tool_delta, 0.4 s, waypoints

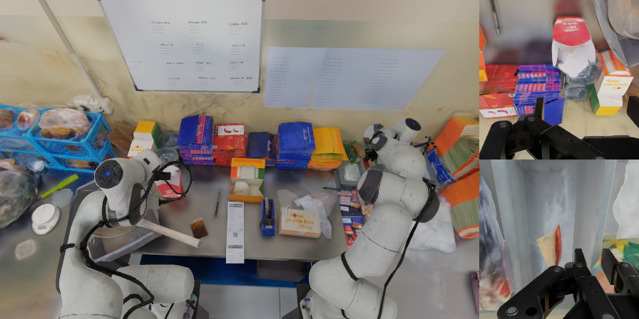R 677 1144 793, -7 98 17, -100 -7 2, 24. L -321 833 505, -1 86 51, -100 -3 3, 88. Camera 1230, 0 82 57, 100 1 0

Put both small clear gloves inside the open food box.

R543545498506509502532
